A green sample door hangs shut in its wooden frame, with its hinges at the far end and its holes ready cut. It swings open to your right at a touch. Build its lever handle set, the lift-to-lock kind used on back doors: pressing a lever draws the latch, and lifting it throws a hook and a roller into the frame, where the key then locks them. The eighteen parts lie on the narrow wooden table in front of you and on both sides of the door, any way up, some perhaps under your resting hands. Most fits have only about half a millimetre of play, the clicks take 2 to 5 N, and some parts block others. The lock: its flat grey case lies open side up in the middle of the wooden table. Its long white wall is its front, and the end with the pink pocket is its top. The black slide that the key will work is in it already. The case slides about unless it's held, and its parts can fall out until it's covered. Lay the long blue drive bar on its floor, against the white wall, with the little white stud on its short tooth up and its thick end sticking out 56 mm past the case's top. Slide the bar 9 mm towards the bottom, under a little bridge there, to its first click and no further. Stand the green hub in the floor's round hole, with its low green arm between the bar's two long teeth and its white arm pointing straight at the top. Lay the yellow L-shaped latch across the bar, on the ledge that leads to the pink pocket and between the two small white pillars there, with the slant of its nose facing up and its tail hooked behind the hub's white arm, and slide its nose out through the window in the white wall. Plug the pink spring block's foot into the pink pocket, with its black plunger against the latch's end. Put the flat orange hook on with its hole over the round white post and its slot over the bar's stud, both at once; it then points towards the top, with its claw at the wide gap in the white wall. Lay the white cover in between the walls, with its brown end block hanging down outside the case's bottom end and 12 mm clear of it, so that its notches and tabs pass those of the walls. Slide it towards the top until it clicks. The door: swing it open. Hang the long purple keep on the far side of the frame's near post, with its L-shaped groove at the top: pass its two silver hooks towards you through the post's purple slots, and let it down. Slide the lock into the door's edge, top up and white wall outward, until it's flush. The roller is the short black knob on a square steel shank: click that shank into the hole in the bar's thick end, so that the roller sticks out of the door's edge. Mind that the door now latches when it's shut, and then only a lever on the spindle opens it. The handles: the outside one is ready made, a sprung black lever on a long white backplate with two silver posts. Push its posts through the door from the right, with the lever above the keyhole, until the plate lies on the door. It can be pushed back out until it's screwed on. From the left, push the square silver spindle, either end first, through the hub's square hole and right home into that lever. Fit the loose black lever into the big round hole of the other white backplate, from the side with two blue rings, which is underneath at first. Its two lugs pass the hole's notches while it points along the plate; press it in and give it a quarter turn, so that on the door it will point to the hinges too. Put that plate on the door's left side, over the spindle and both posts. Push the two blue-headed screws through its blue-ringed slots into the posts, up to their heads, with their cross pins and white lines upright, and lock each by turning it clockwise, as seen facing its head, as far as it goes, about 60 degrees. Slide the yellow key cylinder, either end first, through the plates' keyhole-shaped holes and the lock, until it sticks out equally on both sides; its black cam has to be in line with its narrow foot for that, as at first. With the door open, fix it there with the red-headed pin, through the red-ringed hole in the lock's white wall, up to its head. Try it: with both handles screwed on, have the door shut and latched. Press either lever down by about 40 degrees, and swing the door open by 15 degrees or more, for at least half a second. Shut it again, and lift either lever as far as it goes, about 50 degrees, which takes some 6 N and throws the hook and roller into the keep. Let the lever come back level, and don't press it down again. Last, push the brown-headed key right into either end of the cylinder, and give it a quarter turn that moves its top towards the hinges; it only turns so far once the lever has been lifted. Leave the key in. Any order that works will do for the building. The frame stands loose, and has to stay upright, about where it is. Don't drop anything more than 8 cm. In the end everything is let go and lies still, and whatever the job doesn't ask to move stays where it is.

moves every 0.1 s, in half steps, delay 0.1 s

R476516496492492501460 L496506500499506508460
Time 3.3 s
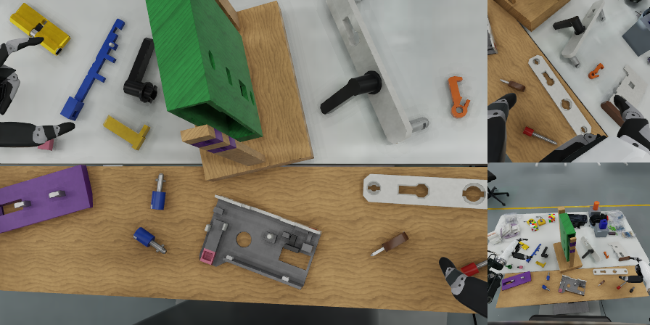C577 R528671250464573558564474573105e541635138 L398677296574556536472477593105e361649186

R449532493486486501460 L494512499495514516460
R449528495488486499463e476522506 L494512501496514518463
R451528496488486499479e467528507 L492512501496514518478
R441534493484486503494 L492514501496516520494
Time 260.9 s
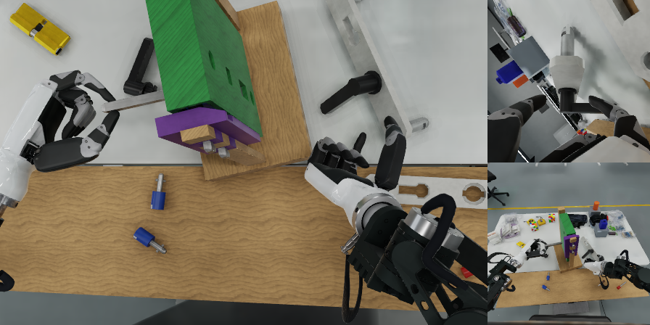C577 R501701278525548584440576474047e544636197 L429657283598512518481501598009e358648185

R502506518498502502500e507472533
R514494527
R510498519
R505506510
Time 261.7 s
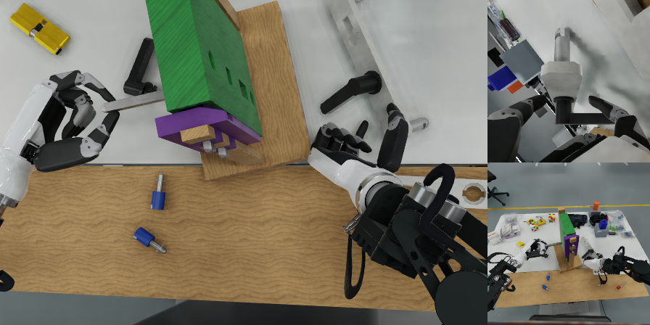C577 R501703283525550583439574473047e544631204 L429657283598512518481501598009e358648185

hold
hold
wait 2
R503504508
R503508514
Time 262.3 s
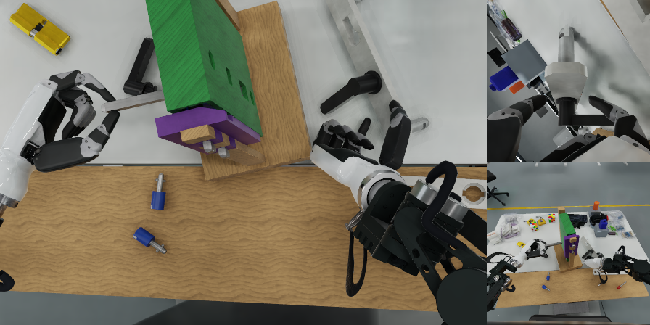C577 R502703283525550583439574474047e544631204 L429657283598512518481501598009e358648185

R501508514
R499506512
R501506510
R501504510
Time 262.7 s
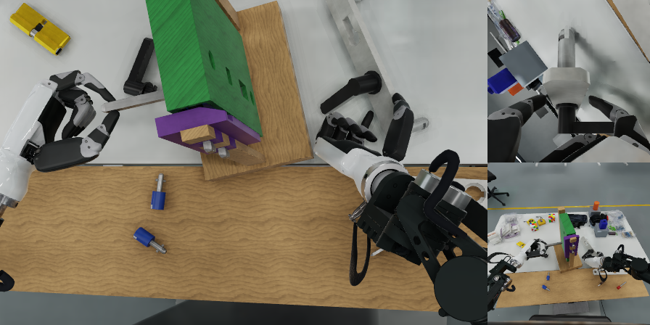C577 R503705286525550583439574474047e543631206 L429657283598512518481501598009e358648185

R501504510
R499504508
R498502504500500502485
R498500502500500502485e503492508
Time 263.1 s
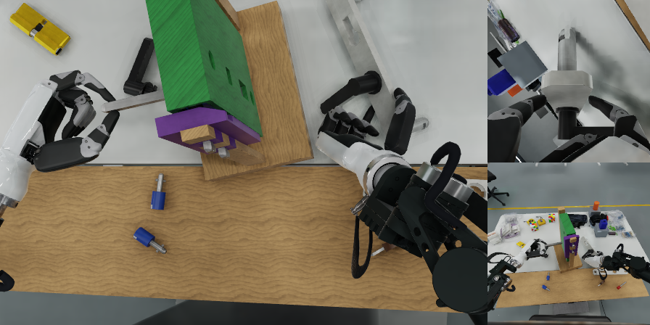C577 R503705287525550583438574474046e542631207 L429657283598512518481501598009e358648185

R500500500500500500460e503492508
R502500500500500498465
R502502500500500500468
R502502500500500500468
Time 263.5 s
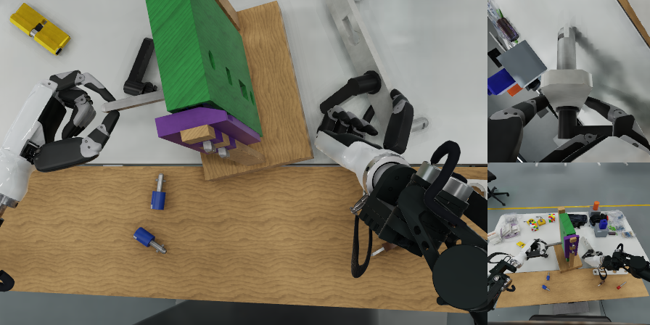C577 R503705287525550583438574474037e542630207 L429657283598512518481501598009e358648185

R500502498498500500468
R500502498
R500500500
hold
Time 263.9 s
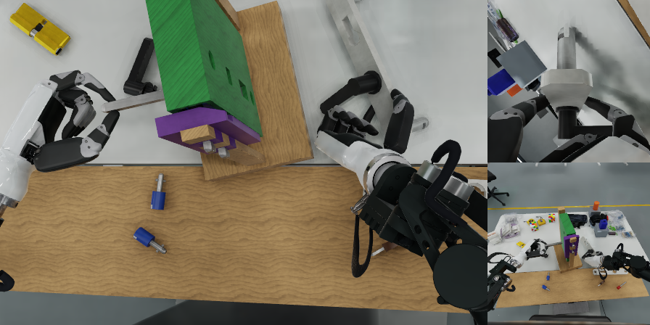C577 R503705287525550583438574473037e543629207 L429657283598512518481501598009e358648185

hold
R506476495
R511450493
R529434513514500495490
R547432532525498490490
R556440541531496487490
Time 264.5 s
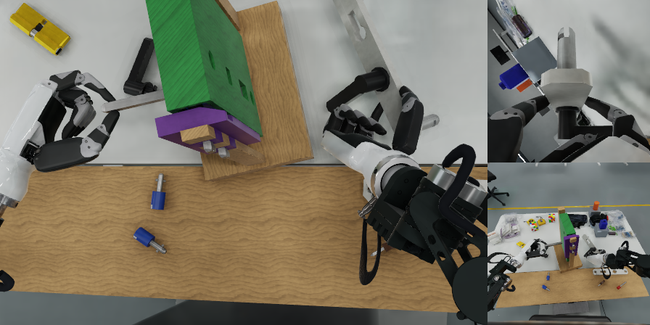C577 R508695289525544586441578478037e548626205 L429657283598512518481501598009e358648185

R559444549535496485490
R554448543535496485490
R550448540533494485490
R545448532531490483490e521476492
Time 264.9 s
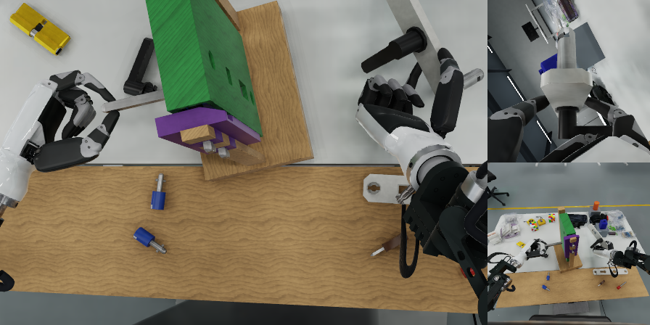C577 R519684298525518595452587496037e553622203 L429657283598512518481501598009e358648185

R543446528530488481490
R537440527530486481490
R530442521528486481490
R526446516526484480490
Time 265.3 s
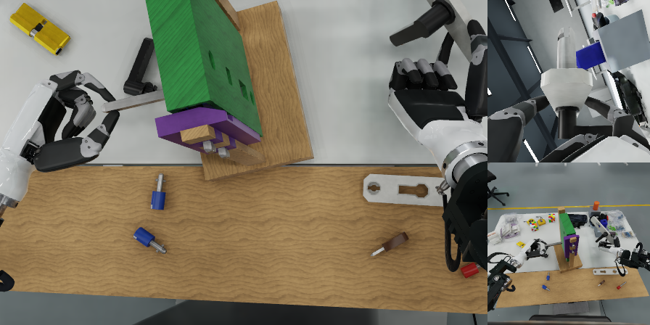C577 R526675303515495599464593510037e557618201 L429657283598512518481501598009e358648185

R519446512524482478490
R515450507522480478490
R510450503522480478490
R508452501520480476490
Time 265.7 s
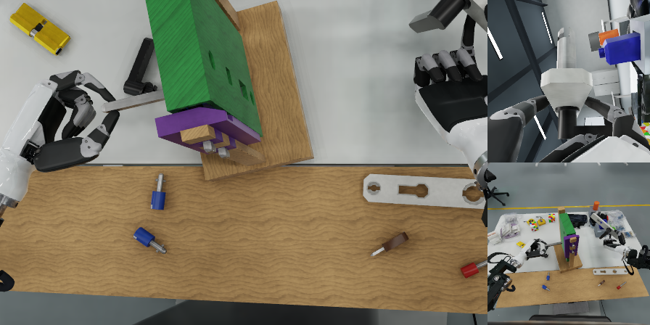C577 R529666304498478598478595521037e560614199 L429657283598512518481501598009e358648185

R504452502520478476490
R502466504513488487490
R506484503506498497490
R500492502
